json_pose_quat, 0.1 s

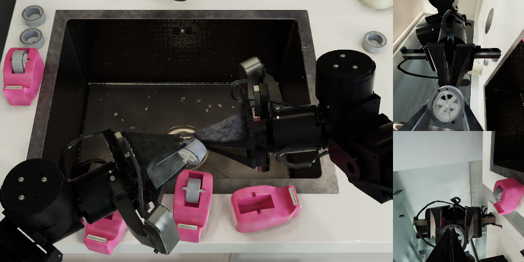R 272 -21 171, -2 99 -12, -10 -13 -99, 4. L 261 1 169, 45 -89 5, -9 -10 -99, 34. Camera -22 -2 686, 51 -2 -86, -3 -100 1
{"right": {"position": [0.272, -0.021, 0.171], "rotation": [0.660, -0.749, 0.030, 0.041], "gripper": 0.004}, "left": {"position": [0.261, 0.001, 0.169], "rotation": [0.125, -0.203, 0.658, -0.714], "gripper": 0.034}}

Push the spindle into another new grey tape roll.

{"right": {"position": [0.276, -0.023, 0.170], "rotation": [0.659, -0.750, 0.032, 0.040], "gripper": 0.000}, "left": {"rotation": [0.125, -0.201, 0.658, -0.715], "gripper": 0.024}}
